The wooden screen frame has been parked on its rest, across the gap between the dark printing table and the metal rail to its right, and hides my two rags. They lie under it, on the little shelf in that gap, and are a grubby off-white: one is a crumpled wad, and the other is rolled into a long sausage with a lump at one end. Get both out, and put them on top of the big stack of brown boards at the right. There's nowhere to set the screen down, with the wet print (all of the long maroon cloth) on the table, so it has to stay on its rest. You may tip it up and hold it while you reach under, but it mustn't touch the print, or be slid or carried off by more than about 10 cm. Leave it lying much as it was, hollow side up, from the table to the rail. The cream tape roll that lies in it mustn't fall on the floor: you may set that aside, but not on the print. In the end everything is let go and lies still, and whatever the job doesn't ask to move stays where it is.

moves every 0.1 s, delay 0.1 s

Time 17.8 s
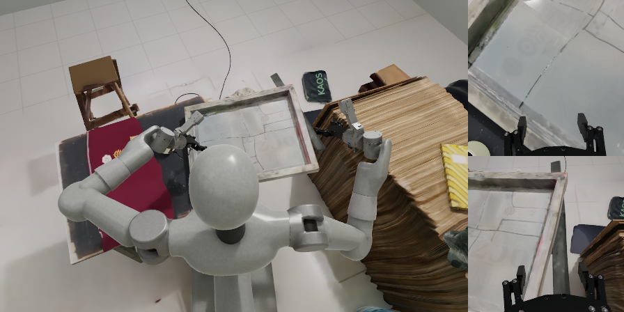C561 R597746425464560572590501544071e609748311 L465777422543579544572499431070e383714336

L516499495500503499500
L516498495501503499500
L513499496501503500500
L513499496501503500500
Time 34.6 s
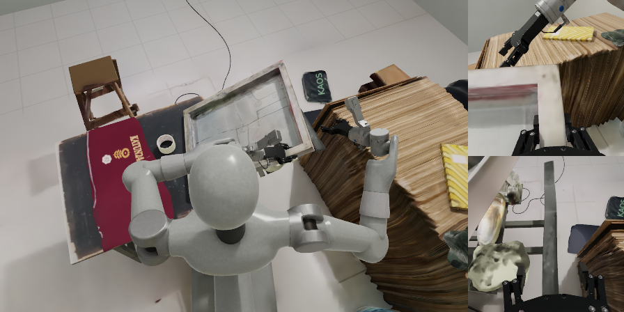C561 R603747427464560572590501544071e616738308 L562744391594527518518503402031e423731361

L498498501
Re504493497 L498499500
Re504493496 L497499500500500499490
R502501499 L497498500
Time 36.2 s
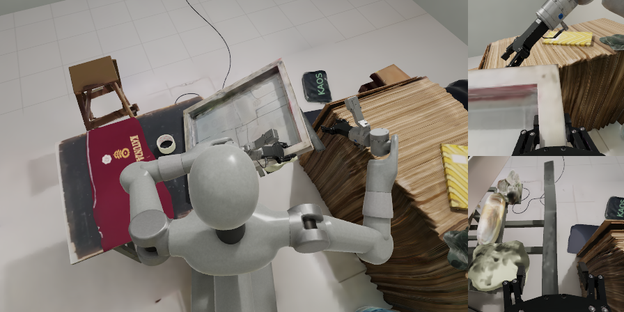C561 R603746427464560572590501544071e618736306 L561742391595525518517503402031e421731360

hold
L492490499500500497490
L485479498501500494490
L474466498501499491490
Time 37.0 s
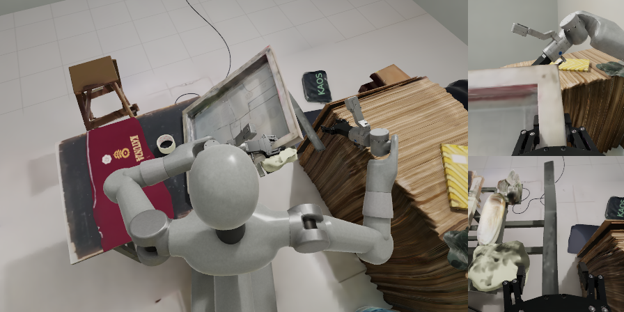C561 R603746427464560572590501544071e618736306 L544720389598502518518503402031e404730351

L456463495502499488490
L454466495501499488490
L454468495501500488490
L460475496501500490490
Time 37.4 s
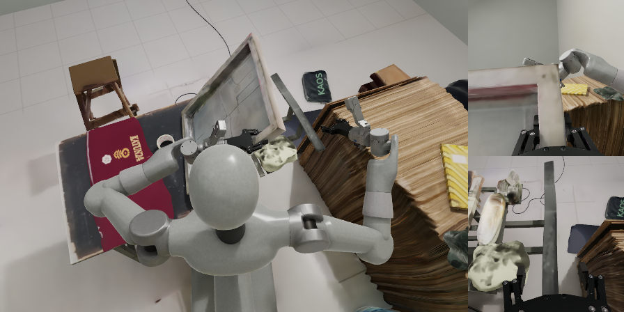C561 R603746427464560572590501544071e618736306 L525705386597484518519502402031e392729340

L466481497501499491490
L482491498500499496490
L495499500
L501502500
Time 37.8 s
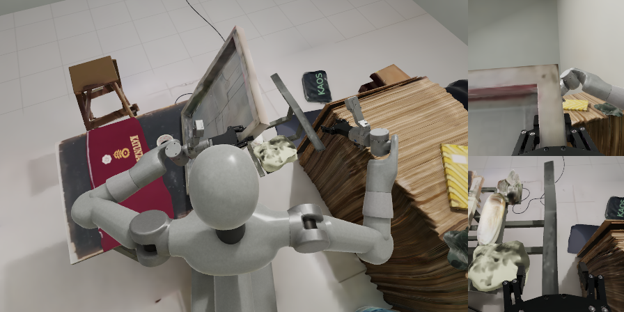C561 R603746427464560572590501544071e618736306 L517699385595476519520502402031e386727333

L501502500
L501502500
L501502500
L500502500
L500502500
Le501504499
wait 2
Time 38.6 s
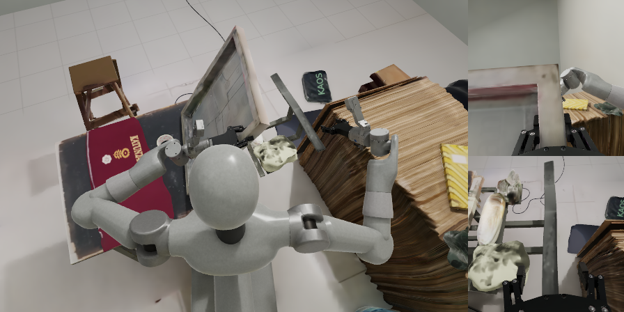C561 R603746427464560572590501544071e618736306 L517699385595477519520502402031e386728333

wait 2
R500501501e500500500
R499502503e500501501
R496504505501501500500e499502501
R494505508502502500500e498504501
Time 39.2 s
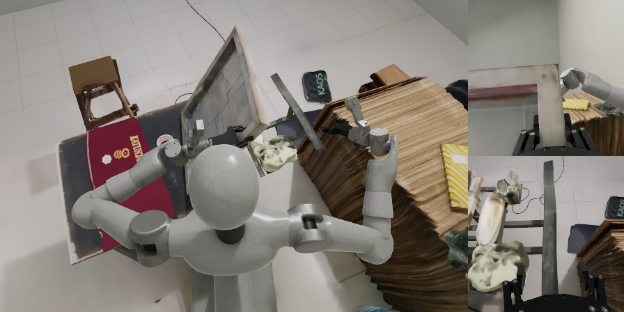C561 R604747428465559572590501543071e618736306 L517699385595477519520502402031e386728333

R490508509502502500500e497505501
R488510511502502500500e497506502
R487510512503503500500e496506502
R485510513503503500500e496507503
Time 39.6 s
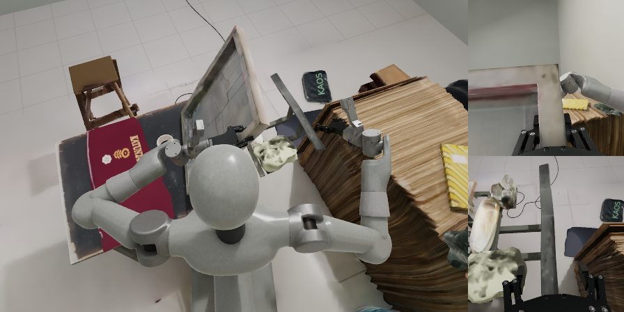C561 R600750433469557576592498538071e617738307 L517699385595477519520502402031e386728333

R482512513502504501500e495508504
R481513514503505501500e495508504
R479513513503505501500e494509504
R477515511502505502500e494509505
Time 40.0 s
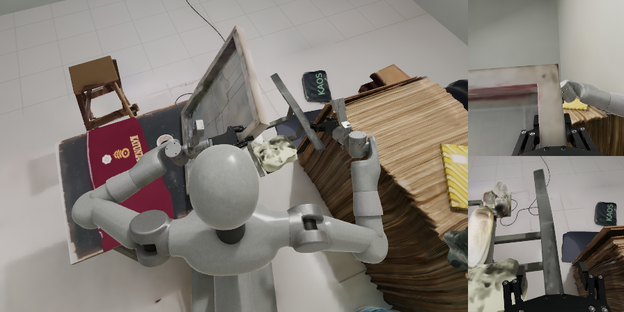C561 R594756438475554580595498531071e615740308 L517699385595477519520502402031e386728333

R476515511502506503500e494509505
R475516509501506503500e493509506
R474517507500507502500e493509506
R474517505499507503500e493509507
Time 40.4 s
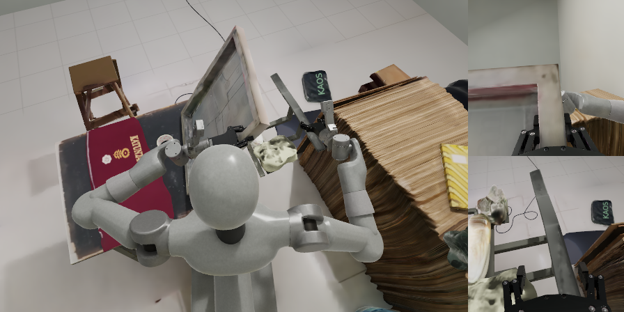C561 R586763442483552584598500520071e612744310 L517699385595477519520502402031e386728333

R472518501498507503500e492509506
R473518499498508503500e492509506
R472519495497507503500e492509506
R473521492496507502500e492509506
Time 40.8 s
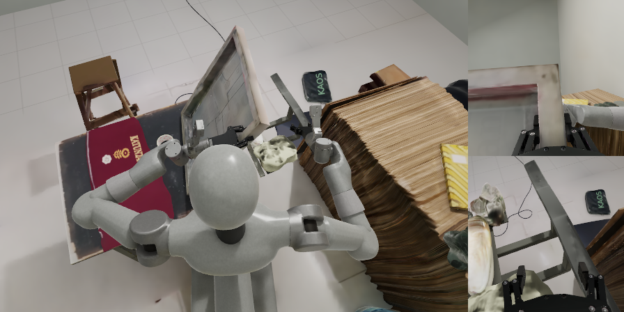C561 R577771441491555583600504508071e610747312 L517699385595477519520502402031e386728333

R473521489495507502500e492508507
R473521487494506502500e492508507
R475520485493506501500e492508507
R476519483493506501500e492507507
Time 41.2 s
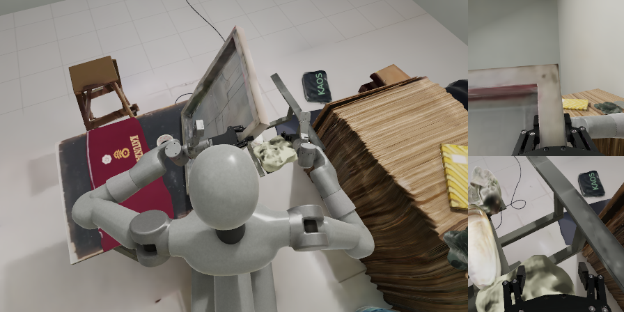C561 R569780436499562579600505497071e607750314 L517699385595477519520502402031e386728333

R476517481493505500500e493506506
R478516480493504500500e494506505
R480514481494503500500e494505505
R483513481494503499500e494505504
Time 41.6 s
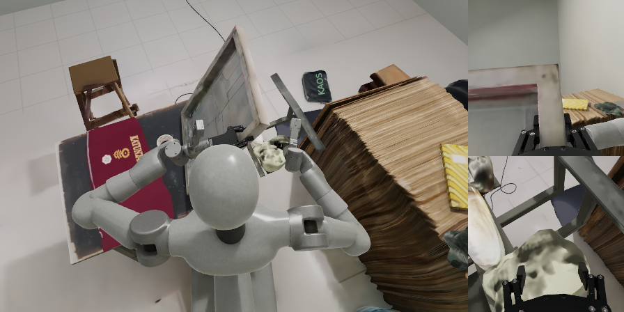C561 R562788426506571571599503488071e604752316 L517699385595477519520502402031e386728333

R485511482494502499500e495504505
R486508485495501499500e495503504
R490506488496501499500e496503504
R491504491e497502503
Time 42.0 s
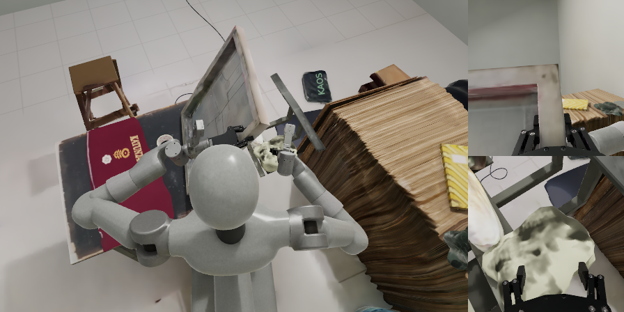C561 R558793419511576564599500484071e603753317 L517699385595477519520502402031e386728333

R494501495499500500500e498501502
R496501498e498501502
R496500500
R497499501
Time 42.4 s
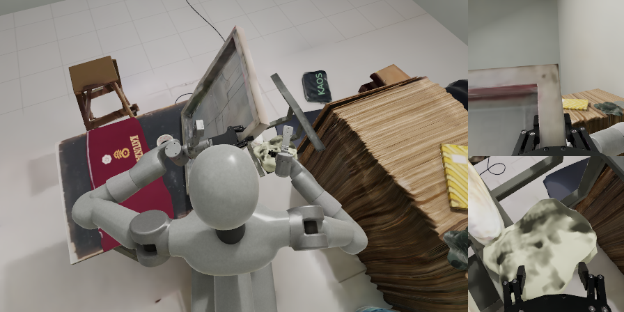C561 R557793418511576564599499484071e602754317 L517699385595477519520502402031e386728333

R498499500
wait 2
R499508502500500500460
R500515505500500500460
R500515505500500500472
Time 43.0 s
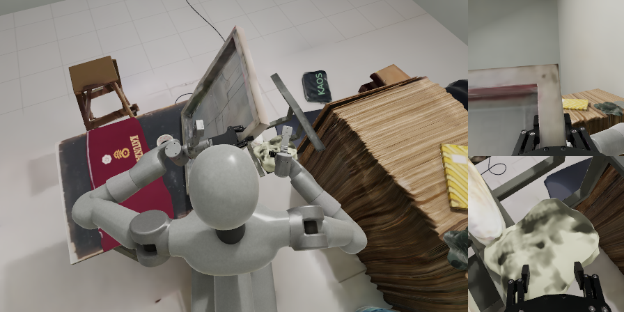C561 R556796419511576564599499484041e602754318 L517699385595477519520502402031e386728333

R500512504500501500491
R500510502
R500508502
R501507501
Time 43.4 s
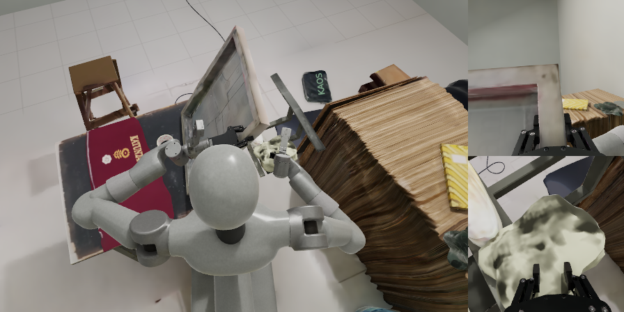C561 R556800420511576564599499484032e601755318 L517699385595477519520502402031e386728333

R501508502
R500508503
R500509502
R500508502
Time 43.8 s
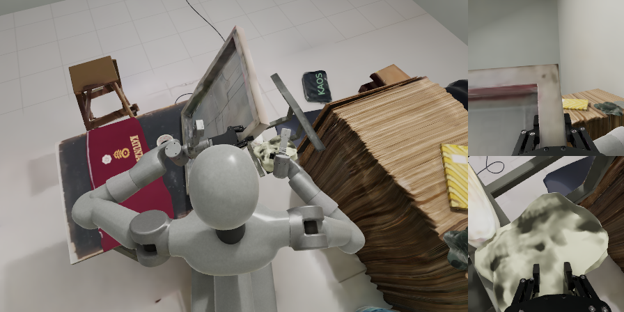C561 R556802422511576564599499484032e600755318 L517699385595477519520502402031e386728333

R501508500
R501506499
R501505498
R501505497
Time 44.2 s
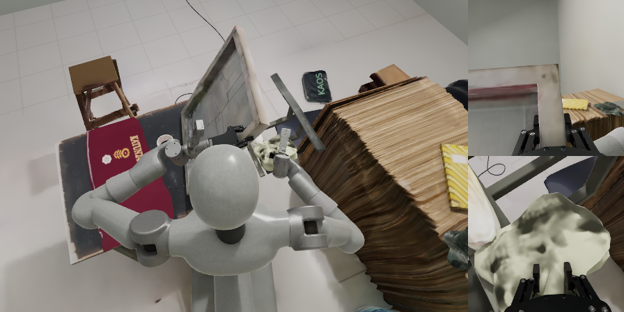C561 R556803422511576565599500483032e600755318 L517699385595477519520502402031e386728333

R501505497
R501505498499500500468
R501505498499500500468
R502505497499500500479
R501504497499500500489
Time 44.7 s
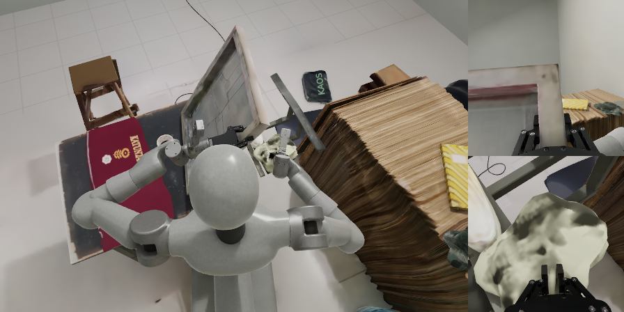C561 R556803422511576564599500484011e600756318 L517699385595477519520502402031e386728333

R501503498499500500490e497503497
R501502499499500500490e497503497
R500503499
R500503499
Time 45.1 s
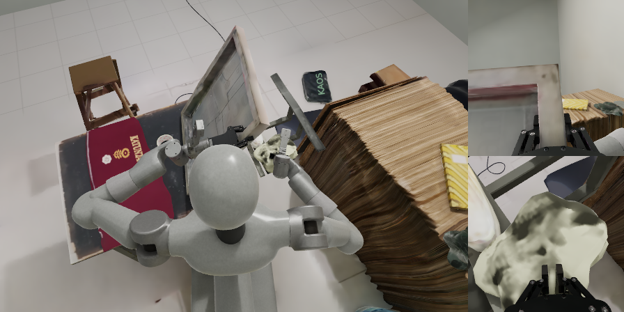C561 R556803422511576564599500484011e600756318 L517699385595477519520502402031e386728333

R501503499
R501503499
R500500500
hold
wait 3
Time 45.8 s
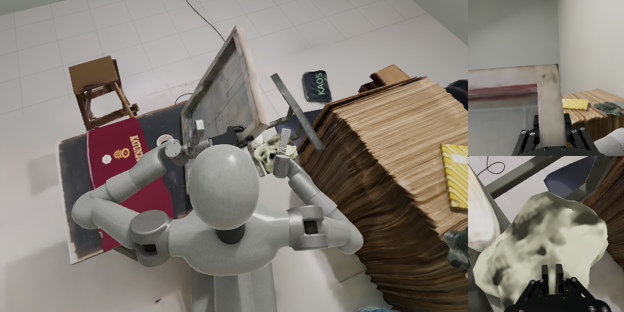C561 R556803422511576564599500483010e600756318 L517699385595477519520502402031e386728333

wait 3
R499488501501497500490
R499476501502495500490
R499455503505491500490
R500442505506488499490
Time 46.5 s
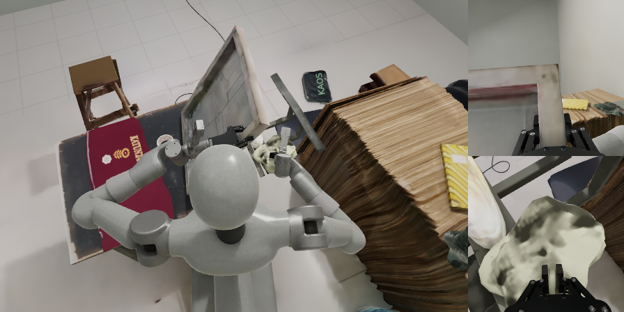C561 R555798421507576565599501489010e602754318 L517699385595477519520502402031e386728333

R504436507507489498490
R508434510508490499491
R514434513508492500491
R521436515508494499491
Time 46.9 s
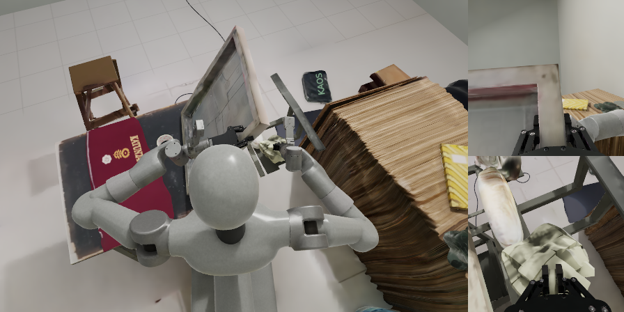C561 R557773423495571570600501506010e611743318 L517699385595477519520502402031e386728333

R524438516508495499491
R525438516508496499491
R531442516507498499491
R537447516507500499491e518462495
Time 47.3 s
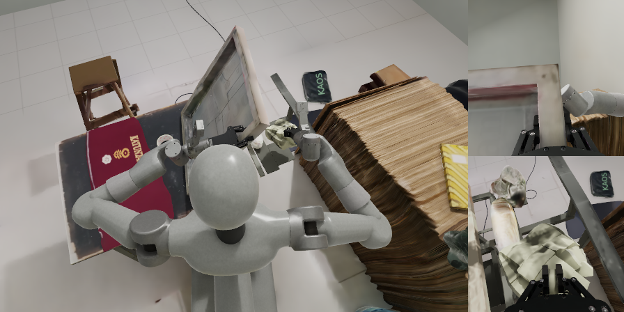C561 R566751429489565575599501513010e618732318 L517699385595477519520502402031e386728333

R540465512505504499491e516464490
R542481508503506498491
R538492505501506499491
R526495503501505499491
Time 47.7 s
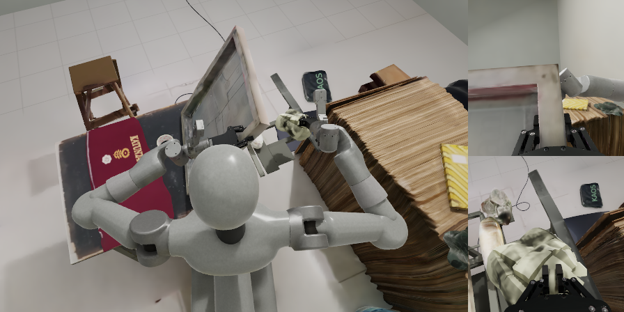C561 R579742433494562578600500508010e623723315 L517699385595477519520502402031e386728333

R525498503501505500491
R532498504501506500491e503493492
R538498504501508500491e503493492
R527499502500505499491
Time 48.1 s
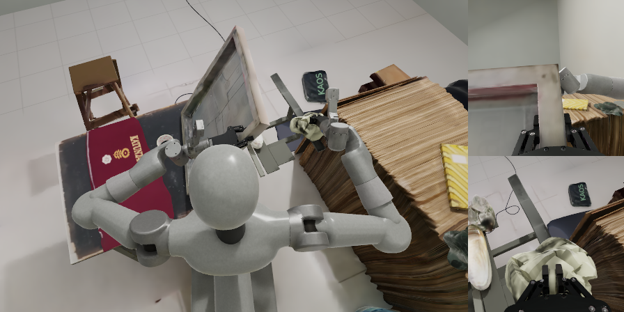C561 R593742435502561579600500498010e623721312 L517699385595477519520502402031e386728333

R526499502501505500491
R532497504501506500491
R537499504501508500491
R526498503501505500491
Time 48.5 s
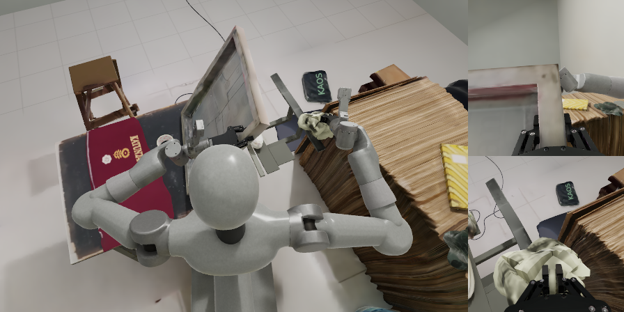C561 R605742436509561579599500490009e624721311 L517699385595477519520502402031e386728333

R525498503501505500491e501495498
R532498503501506500491e502494498
R538497504501508499491
R526497503501505500491
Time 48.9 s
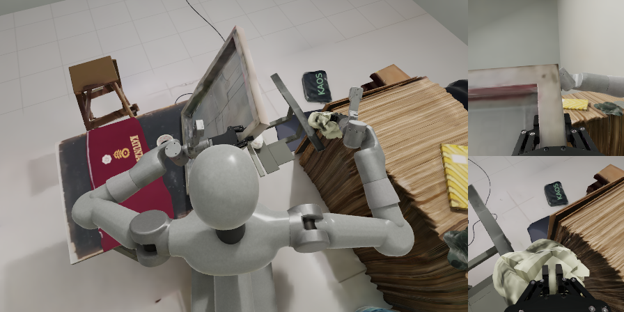C561 R617743438515561578598500481009e624720310 L517699385595477519520502402031e386728333

R526496503501505500491
R532496504501507500491
R538496505501508499491
R525495504501505499491
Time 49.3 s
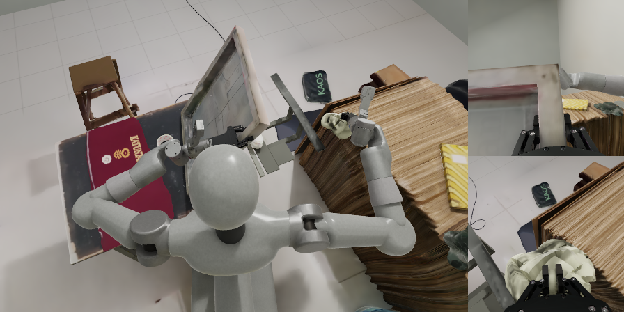C561 R629744439522561576596500472009e624718311 L517699385595477519520502402031e386728333

R526495501502505499491
R532496500502506499491
R538499498501508500491
R525499499501505500491
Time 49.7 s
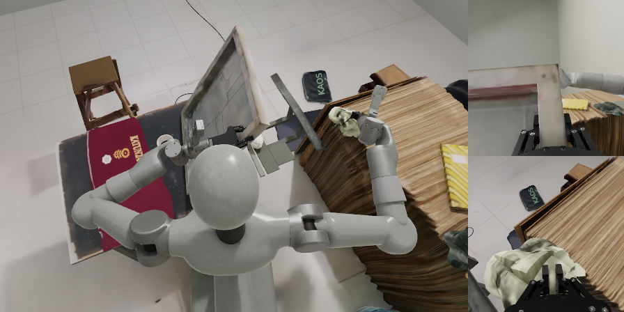C561 R642745439529561574593499464009e625717311 L517699385595477519520502402031e386728333

R524498496502505500491
R529500492502507499491
R534505488501508500491
R523504492501505500491
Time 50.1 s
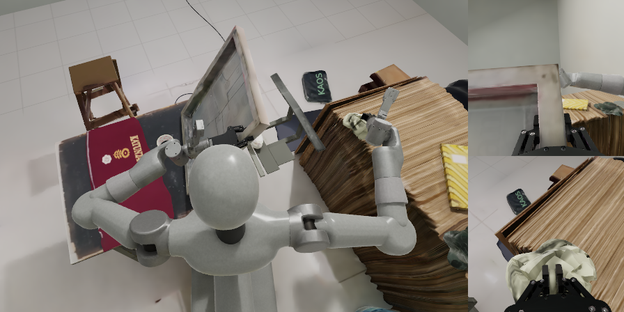C561 R651745437535560572590499457009e624718310 L517699385595477519520502402031e386728333

R523503491501506500491
R528504488501507500491
R534505485502508499491
R522504490502505500491
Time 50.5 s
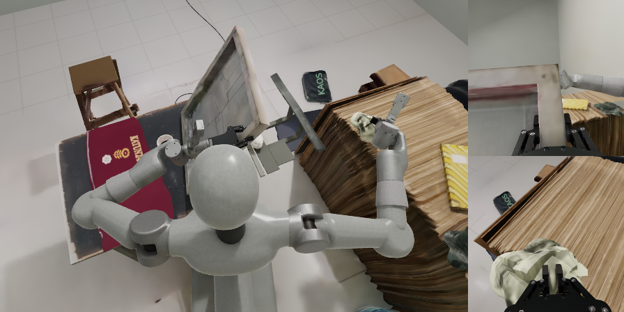C561 R664748432543558569585499448009e624721309 L517699385595477519520502402031e386728333

R522505489501506500491
R528504487501507500491
R534505485501508500491
R523503490501506500491
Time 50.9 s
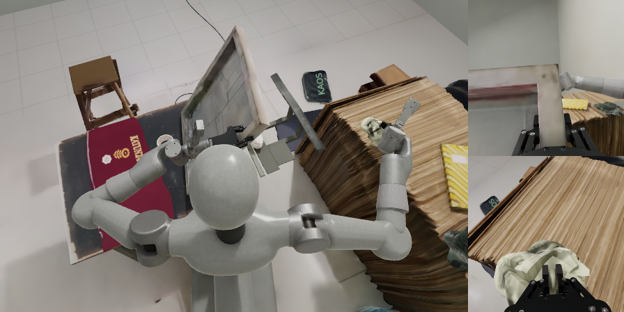C561 R675751427549558565580499440009e623723307 L517699385595477519520502402031e386728333

R523502490502506499492
R529503488502507499491
R534506485501508500492
R523503490501505500492
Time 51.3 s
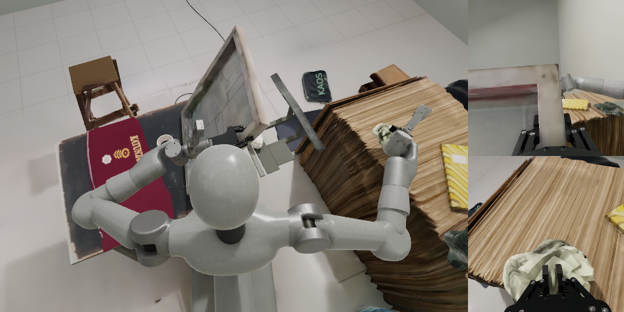C561 R686754422555558560574499433009e623723307 L517699385595477519520502402031e386728333

R522501491501505499492
R528502488502507499492
R533504486502508499492
R523501491501505499492
